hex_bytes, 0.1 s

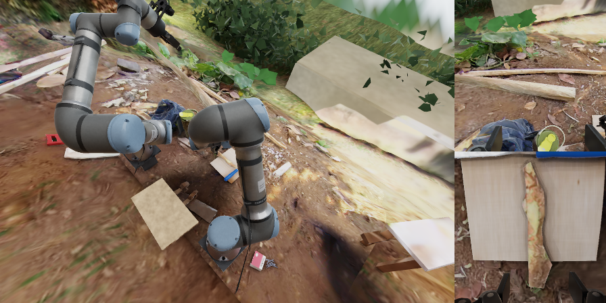R -39 1181 716, -5 100 -5, -73 -7 -68, 66. L -242 653 954, 35 87 33, 70 -1 -71, 87. Camera 1264, 0 86 51, 100 0 0

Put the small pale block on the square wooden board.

8C16D77E97FB7FE9853F580080080080080080000A
